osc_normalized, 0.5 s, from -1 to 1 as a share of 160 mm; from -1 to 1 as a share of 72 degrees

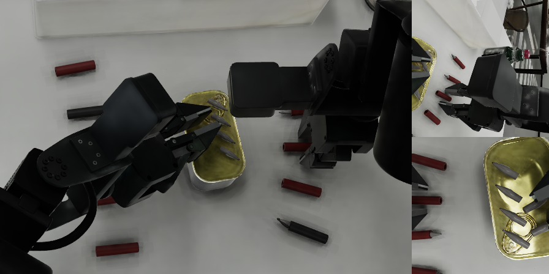R 464 -120 17, 0 0 -100, 100 -4 0, 23. L 466 20 75, 44 -79 -42, -88 -48 0, 12. Camera 179 175 856, 33 -19 -93, -8 -98 17

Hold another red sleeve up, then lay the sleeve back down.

[0.105, -0.015, 0.136, 0.002, -0.026, 0.028, 0.55, -0.119, 0.043, 0.143, 0.001, -0.001, -0.005, 0.66]
